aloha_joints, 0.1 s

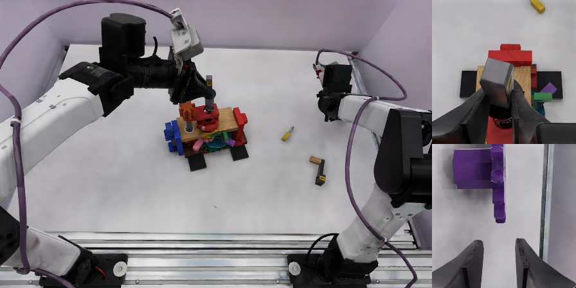R joints -3 113 70 -5 33 -28, 451 -432 63, 52 -57 -63, 1 -74 68, 22. L joints -25 95 80 -12 47 21, 370 11 263, 26 -92 -31, -96 -27 0, 16. Camera -2 3 704, 46 -3 -89, 0 -100 3
[-0.432, 1.658, 1.400, -0.216, 0.815, 0.361, 0.18, -0.046, 1.977, 1.213, -0.090, 0.582, -0.491, 0.26]

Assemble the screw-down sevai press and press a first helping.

[-0.437, 1.654, 1.363, -0.209, 0.796, 0.368, 0.00, -0.046, 1.977, 1.213, -0.090, 0.582, -0.491, 0.26]
